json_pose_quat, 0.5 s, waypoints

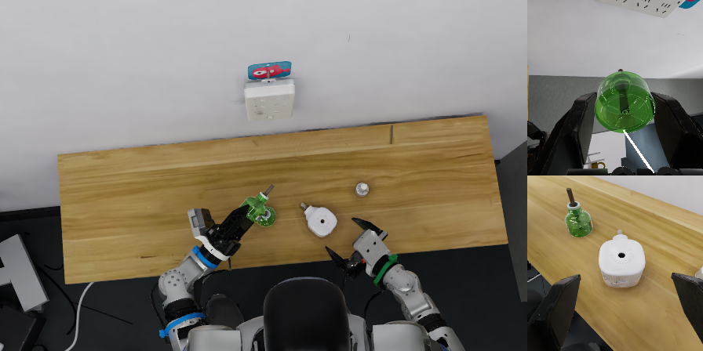R 220 -103 70, 63 65 -42, 71 -70 -1, 79. L 254 89 203, 67 -67 32, -10 34 94, 44. Camera 28 64 1481, 22 0 -97, -2 -100 0
{"right": {"position": [0.220, -0.103, 0.070], "rotation": [0.211, -0.779, -0.323, -0.494], "gripper": 0.079}, "left": {"position": [0.254, 0.089, 0.203], "rotation": [0.772, 0.520, 0.269, 0.247], "gripper": 0.044}}

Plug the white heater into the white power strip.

{"right": {"position": [0.233, -0.089, 0.060], "rotation": [0.218, -0.767, -0.321, -0.511], "gripper": 0.080}, "left": {"rotation": [0.772, 0.520, 0.268, 0.247], "gripper": 0.000}}
